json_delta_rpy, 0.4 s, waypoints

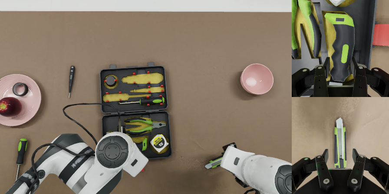R 339 -305 56, 0 0 -100, 95 32 0, 58. L 395 70 32, -2 0 -100, -100 -4 2, 44. Camera 439 7 869, 16 -2 -99, -1 -100 2

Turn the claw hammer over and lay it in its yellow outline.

{"left": {"position": {"x": 1.0, "y": -2.3, "z": -11.8}, "rotation": {"roll": -0.1, "pitch": 0.2, "yaw": 0.4}, "grip": 0.03}}
